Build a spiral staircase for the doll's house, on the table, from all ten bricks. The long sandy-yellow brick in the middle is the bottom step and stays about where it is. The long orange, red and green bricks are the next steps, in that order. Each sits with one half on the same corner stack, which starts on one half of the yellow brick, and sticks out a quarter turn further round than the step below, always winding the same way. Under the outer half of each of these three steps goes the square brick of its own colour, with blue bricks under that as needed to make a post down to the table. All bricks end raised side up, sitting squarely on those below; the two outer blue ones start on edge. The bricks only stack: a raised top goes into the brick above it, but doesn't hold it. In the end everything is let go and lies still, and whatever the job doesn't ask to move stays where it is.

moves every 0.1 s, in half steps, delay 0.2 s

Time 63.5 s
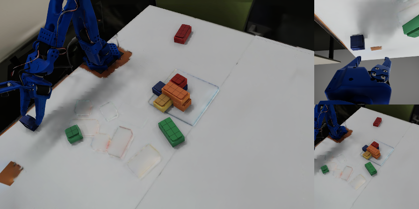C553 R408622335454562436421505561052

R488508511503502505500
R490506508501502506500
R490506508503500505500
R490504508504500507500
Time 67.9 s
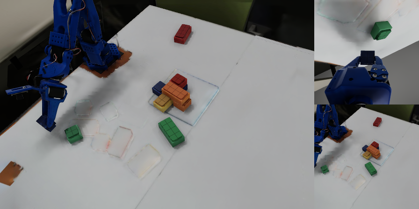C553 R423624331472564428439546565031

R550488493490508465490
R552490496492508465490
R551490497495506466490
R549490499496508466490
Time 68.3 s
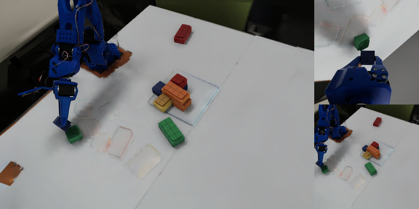C553 R434622329485566426458563565031

R550492503496508464490
R550490503498508466490
R550492505502508465490
R549490507500508465490
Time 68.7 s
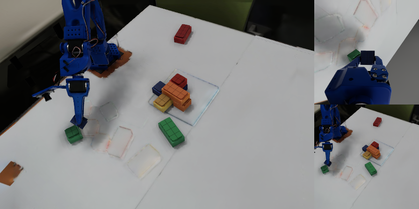C553 R445622330498568427479571567031

R547490510502510465490
R548490512504510464490
R548490514507508466490
R545492519509510467490
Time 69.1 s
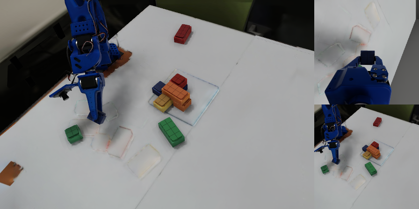C553 R455621332511569429503571570031

R543492519509510467490
R544492521511510467490
R544492523513510468490
R542488521513510468490
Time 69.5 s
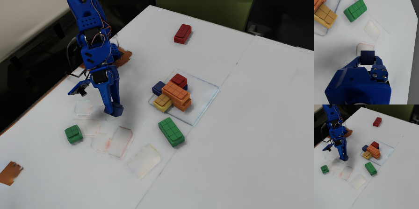C553 R465620337523571434525561575031

R542484521511512467490
R542484523513512468490
R539486526516510470490
R535490529518512471490
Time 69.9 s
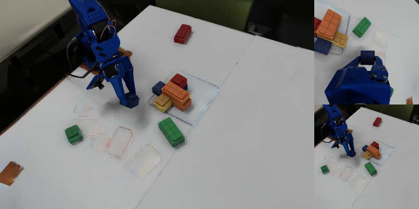C553 R473620343534574441543543579031

R536488531520512471490
R534488533521512473490
R532486532521512473490
R530488532521514475490
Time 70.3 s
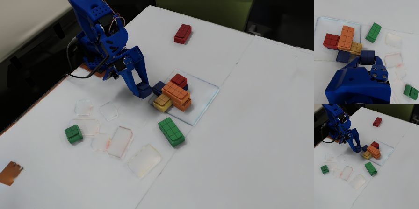C553 R480620350542576451557520580031

R525488527518512480490
R519488520513508485490
R514496515510506488490
R511500512508506490490
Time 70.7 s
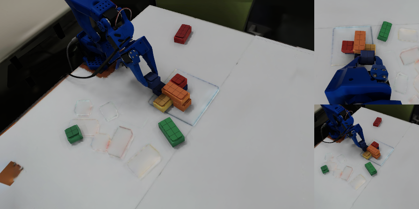C553 R484619356548577458565501576031

R506504509506506492490
R506504507506506492490
R506506509507506494490
R506506509507504494490
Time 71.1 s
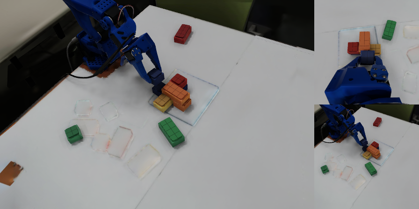C553 R486620358550577461567494574031

R506506509507506494490
R503504505505504497490
hold
hold
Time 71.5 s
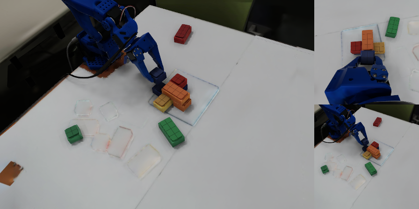C553 R487620360552576462568489572031

hold
R502512500503500503490
R503520497504498507490
R500520500504498507490
R499514496501502504490
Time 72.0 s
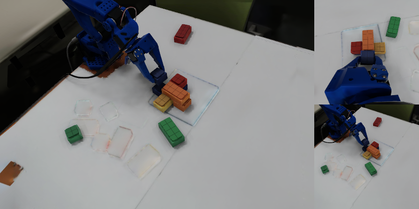C553 R488622360551578463568489572031

R498512492
R496516493503504503490
R496514493503504503490
R497514497503502505490
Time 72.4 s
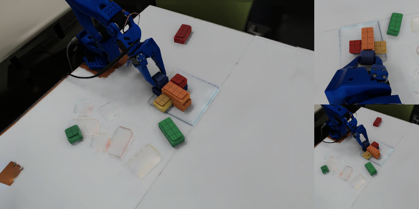C553 R488625359550579464568489572031

R500514498
R500510498503502503490
R498506498
hold
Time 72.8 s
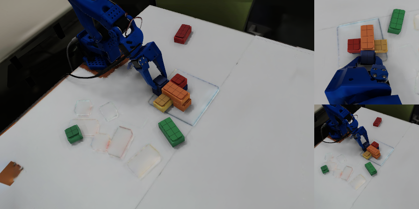C553 R488628359548581466569490572031

hold
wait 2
R501502504500498500514
R506500507500494500512
R508486508497492497509
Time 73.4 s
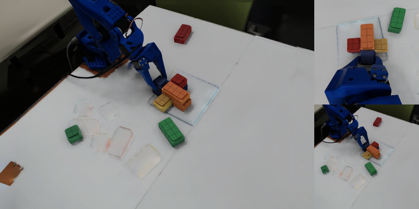C553 R488628359548581466569490572031

R506470507494494491500
R519458512488482492500
R533454519487468497500
R534468525489462507508
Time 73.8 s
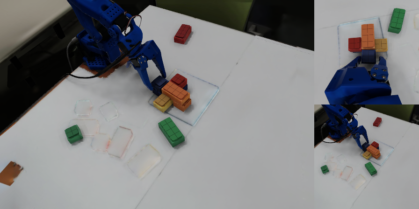C553 R488626361548581468565491575040

R529482528492462510508
R526492533494464512506
R526496533495464513500
R524496534495464513500
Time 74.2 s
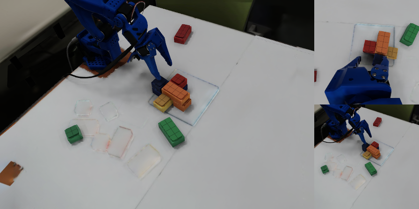C553 R494621367551583476544499590048

R522498534495462513500
R520498534495462513500
R520498536495462513500
R519498539494462512500
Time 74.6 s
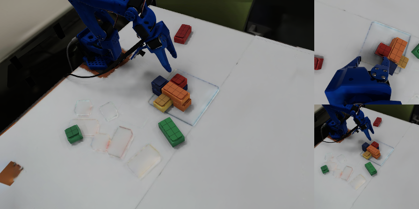C553 R498621374546588486519506598048

R517498539494462512500
R515498538494464512500
R515498538494464512500
R513500540494462512500
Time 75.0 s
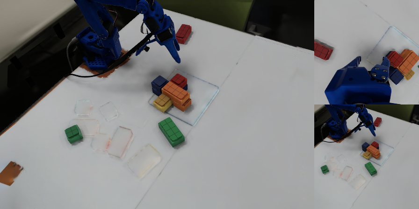C553 R501622381539592494492510599048

R511500541494462512500
R509500541494462512500
R509498541494462510500
R508500543494462510500
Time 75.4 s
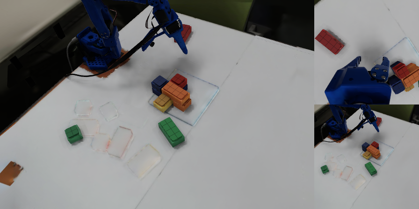C553 R503622389531595499465512593048

R505500542494462510500
R503500542494462512500
R503498542494462510500
R499500543494460510500
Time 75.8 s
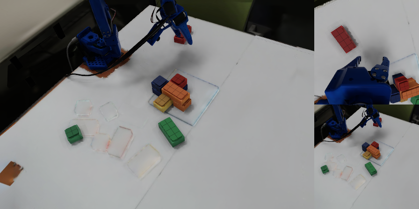C553 R504623397521598502441511580048

R499500543494462510500
R497500544494462510500
R497498540495464507500
R498496527497476503500
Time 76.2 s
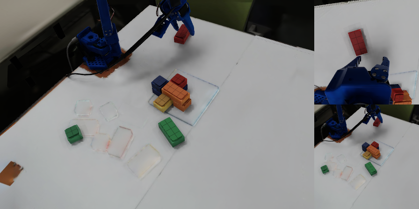C553 R503624405512599503421508561048

R499500523497482505500
R497504523497480505500
R497504521497480505500
R498502519498482502500
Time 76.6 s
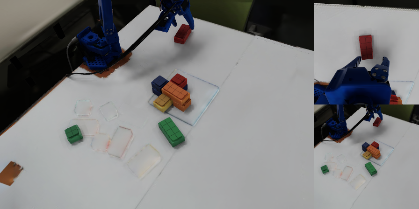C553 R502624410507600502412505548048

R499500515500488500500
R503500505500496500500
R508504498500500500500
R507508496500502500500
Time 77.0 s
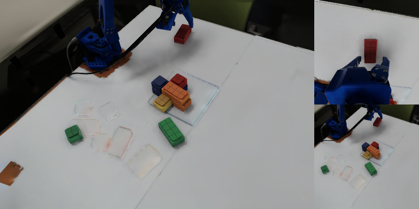C553 R502625412504600501409504542048

R508504498
R506498501
R505496503
R504496501
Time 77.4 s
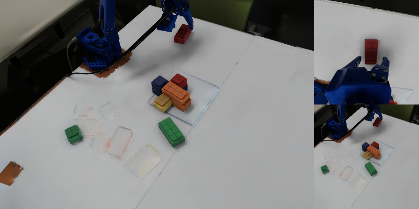C553 R502627412502600500409502541048

R504496501
R505496503
R503496503
hold
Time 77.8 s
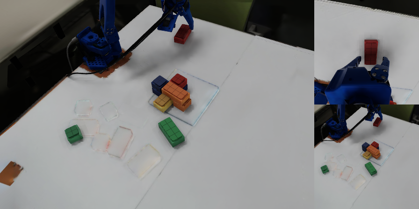C553 R502627412502600500409502541048

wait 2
R499510506500498500500
R499520513498494502500
R496528501497498507500
R502528489497506507500
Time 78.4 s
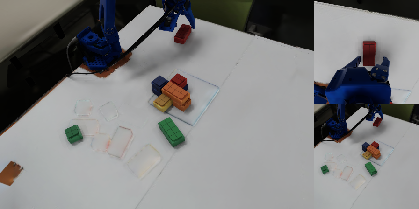C553 R503628413504600501409503541048

R502520491499504504500
R499516494
R497510497
R497506497
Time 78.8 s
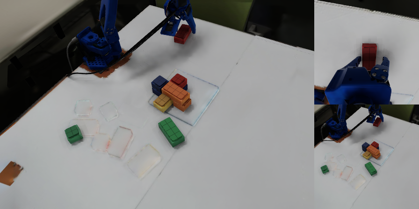C553 R504631413503600500409503540048

R497504497498502502460
R495506497498502502460
R495506497498502502464
R497502497498502502471
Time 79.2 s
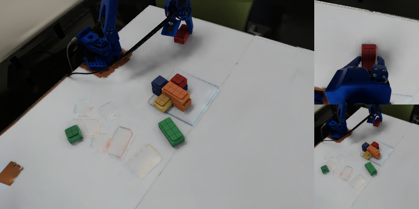C553 R504632413504600501409503540030

R498502498498502502471
R498502498498502502471
R501478487502504498490
R505456476501504496490
R513454456503506493490
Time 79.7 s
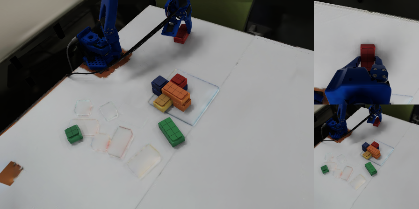C553 R504631412502600500409502542030

R516462441502508491490
R519464436502510491490
R512470434501510494490
R509476432501510494490
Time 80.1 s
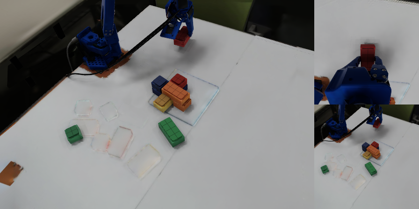C553 R505625401502600500411502546030

R507476431499510494490
R501476430499510494490
R495478431499510494490
R493478432499510494490
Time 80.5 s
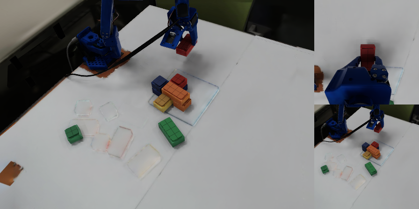C553 R506622386503600500415503552030

R487478431499510494490
R481480433497510497490
R481480435497510497490
R489484461497506495490
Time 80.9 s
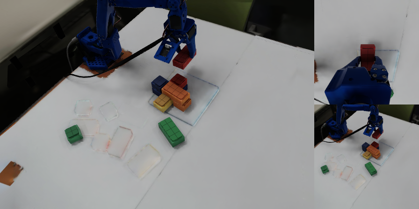C553 R503619372504600500419504558030

R487494470497504497490
R482498465500504498490
R482496465498506498490
R484498473500504498490
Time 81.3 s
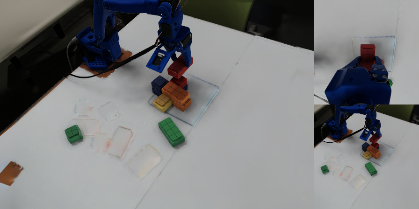C553 R500618364506600498421506562030

R487498478
R490498484500502498490
R493496485
R496496493500502498490
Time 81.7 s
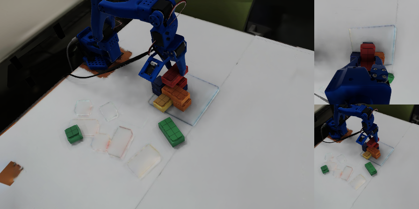C553 R497618359506600498423506564030

R497502497500502500490
R498508498502500502490
R498512498503500503490
R498510500503500503490
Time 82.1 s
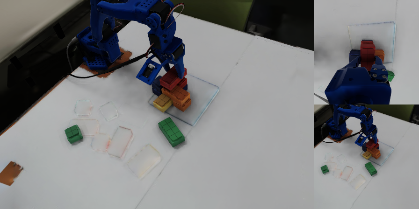C553 R496618358506600498424506564030

R500506500
hold
hold
hold
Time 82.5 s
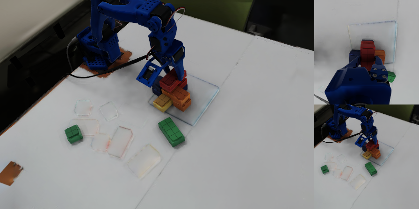C553 R496620358504600499424504565030

hold
R506496507500496498490
R513492513497492497490
R510492510497494497490
R500500502500500500490
R495506495
R494506493500504502490
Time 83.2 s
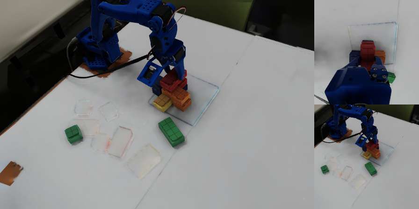C553 R496620358504600499423504564030

R495506495503504503490
R497510497
R498514498503502503490
R500506500
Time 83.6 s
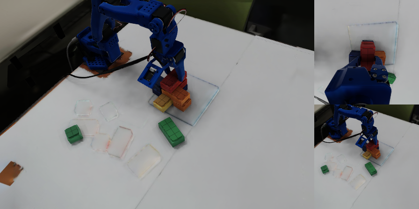C553 R496621358503600499423503564030

hold
hold
hold
hold
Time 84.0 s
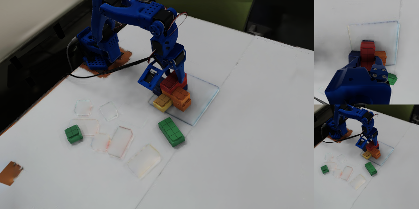C553 R496622358503600500423502564030

R497502503503500503514
R495502503503500503512
R495488503500500500510
R495470503497500495500
R487460480492488490500
R480452457487478487500
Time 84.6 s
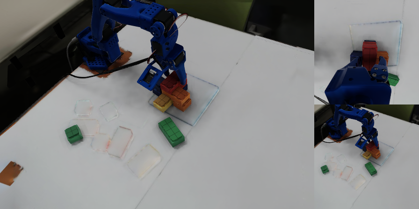C553 R495621358501600501423500564041

R465472446490474492508
R459492444493470497508
R468498460496484499505
R467498462496484499500
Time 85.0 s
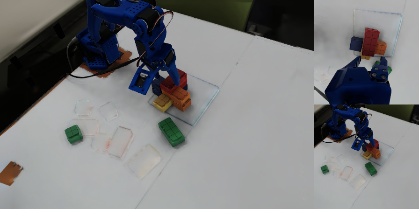C553 R488616349506600497411506546047

R457504454494472501500
R465502463494482499500
R462502469496480501500
R450504462494472501500
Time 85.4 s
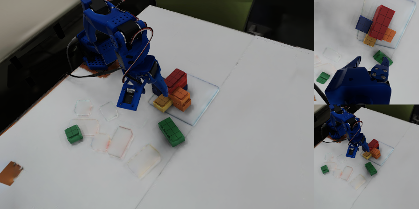C553 R481617341505600496406506533048

R458504468496482501500
R457504473496482501500
R446506469495472503500
R455504473496482501500
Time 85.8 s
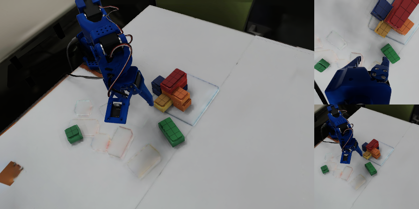C553 R472618335504600495401505513048

R454506479497482503500
R442506478497472503500
R451504482497482503500
R450504487497482503500
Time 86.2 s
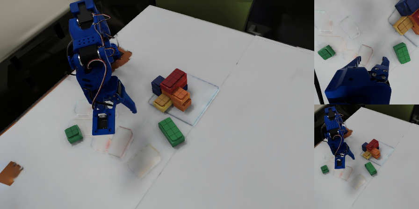C553 R461620330504600494400503494048

R437506485497472503500
R450504487497482503500
R449506493497482503500
R441506495497474505500
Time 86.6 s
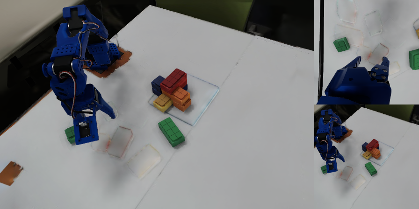C553 R450622328502600494402501479048

R445504494497482503500
R458504497498484502500
R463506500498484502500
R467506501498488502500
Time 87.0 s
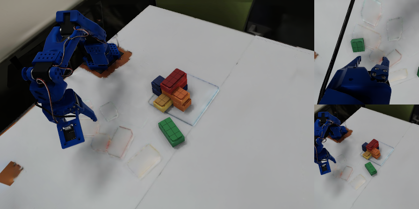C553 R440623327501600492407498462048

R474504502498490502500
R479502499498492502500
R484502500498494502500
R487500499498496500500
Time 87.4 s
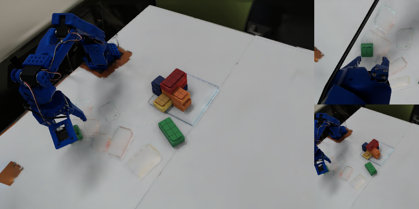C553 R434625327501600493411498455048

R498504498500496500500
R505508497500496500500
R509508496500494500500
R507506496
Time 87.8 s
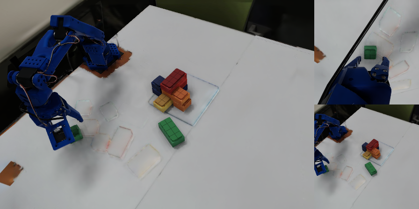C553 R433626327501600494411498454048

R504502499
hold
hold
hold
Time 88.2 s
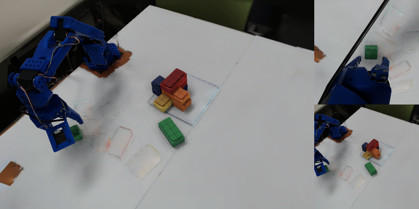C553 R433627327501600493412497453048

hold
hold
R496508501504502499500
R493518504506502499500
R493520506508502498500
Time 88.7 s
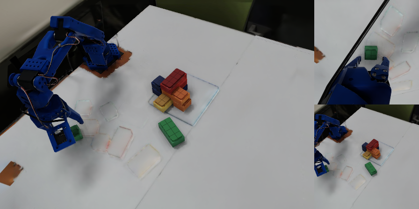C553 R433627327501600494412498453048

R500514500
R506512499502498500500
R507510496
R508510498502498500500
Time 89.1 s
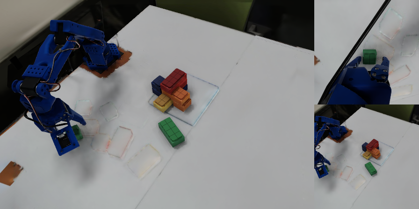C553 R433631328502600498412501452048

R504510499
R502510500504498499500
R504508499
R502504500
